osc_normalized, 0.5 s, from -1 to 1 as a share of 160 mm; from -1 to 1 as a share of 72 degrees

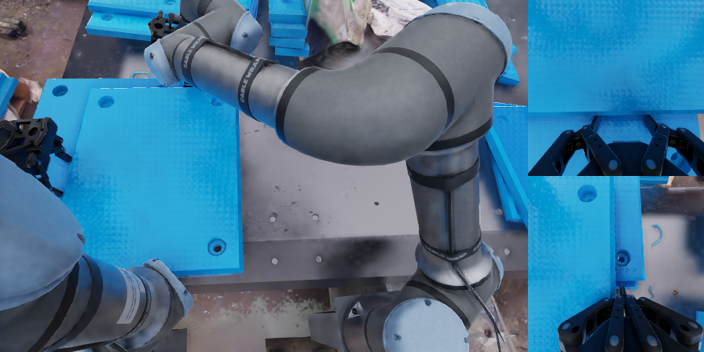R 652 122 90, -3 26 -97, 100 -5 -4, 0. L 393 397 89, -5 -25 -97, -100 4 4, 87. Camera 61 6 753, 41 -9 -91, -10 -99 5

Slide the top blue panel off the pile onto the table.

[-0.022, -0.147, -0.044, 0.000, 0.000, 0.000, 1.00, -0.023, -0.157, 0.000, 0.000, 0.000, 0.000, -0.99]
